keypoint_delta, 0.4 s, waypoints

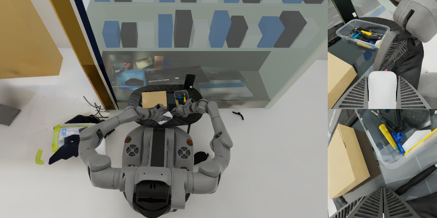R 95 1310 778, -57 77 29, 69 64 -34, 0. L 62 1289 745, 60 70 38, 53 0 -85, 63. Camera 1326, 2 85 53, 100 -2 0

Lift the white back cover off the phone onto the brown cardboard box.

R495501497497498499497498499 L499482500496497510507497492
